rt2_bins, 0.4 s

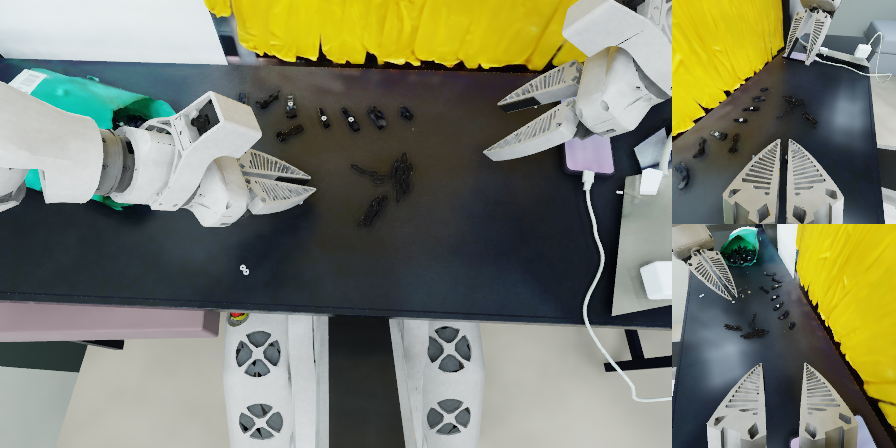R 554 -196 70, 19 46 -87, 92 -38 0, 69. L 493 72 36, 25 -62 -74, -93 -37 -1, 11. Camera 236 29 549, 37 0 -93, -3 -100 -1

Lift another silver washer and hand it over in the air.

0 128 128 128 128 128 128 108 125 132 123 128 128 128 229
